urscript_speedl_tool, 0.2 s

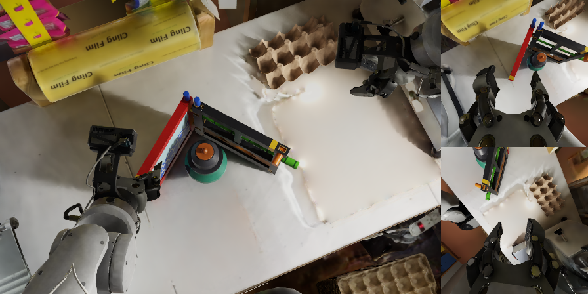R 242 777 375, -47 88 9, 17 -1 99, 49. L -147 821 226, 7 69 72, 100 0 -10, 68. Camera 1063, 0 95 30, 100 0 0

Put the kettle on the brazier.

speedl(in_tool([0.000, 0.000, 0.000, 0.00, 0.00, 0.00]), a=5) # right
rq_move(149) # right
speedl(in_tool([-0.016, -0.046, -0.023, 0.05, 0.01, -0.04]), a=5) # left
rq_move(109) # left
